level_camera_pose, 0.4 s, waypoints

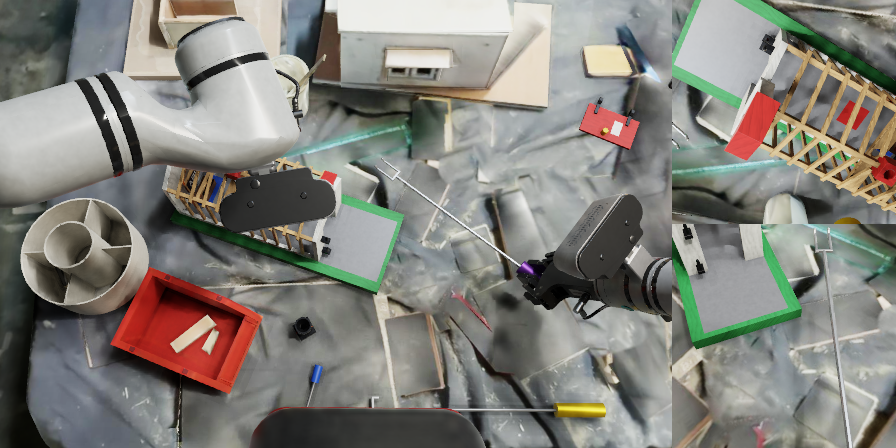R 250 779 198, -36 89 29, 64 0 77, 18. L -91 639 332, -7 92 38, -99 -1 -17, 26. Camera 853, -1 95 32, 100 1 0
R562695300464589529564500577018 L477660333493592538401499483026

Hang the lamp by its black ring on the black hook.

R562695300464589529564500577000 L501656324489592537405501468000
